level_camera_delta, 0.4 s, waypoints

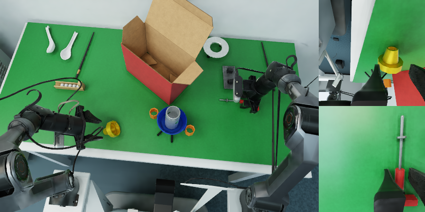R 330 844 365, -16 99 1, 10 1 100, 37. L -208 791 233, 60 79 10, -15 0 99, 53. Camera 861, 0 93 38, 100 0 0

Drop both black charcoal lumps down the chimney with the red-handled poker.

R497490500501498499463 L501500499499500500501
